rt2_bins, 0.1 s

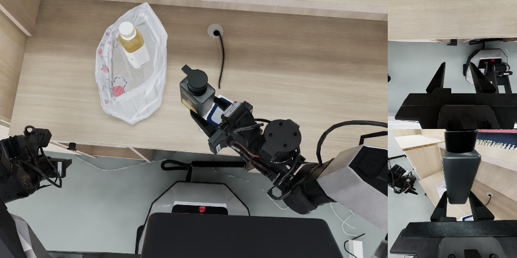R 337 11 279, 66 73 -19, 74 -67 0, 43. L 249 415 31, 36 -2 -93, -6 -100 0, 53. Camera 156 26 837, 23 1 -97, 2 -100 0

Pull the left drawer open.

0 128 128 128 128 128 128 255 128 129 127 128 128 128 136
